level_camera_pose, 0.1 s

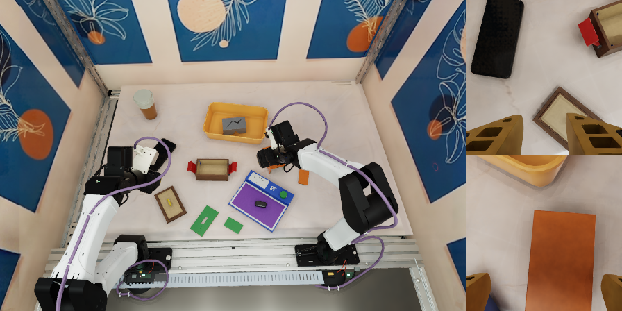R 133 884 516, -19 86 47, 95 3 32, 80. L -282 810 399, 19 82 53, 94 -1 -33, 32. Camera 961, -2 86 51, 100 2 0
R533721379481586547595503532080 L430702350519582553594499467032

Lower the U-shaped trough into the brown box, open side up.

R535726381484584551596502527079
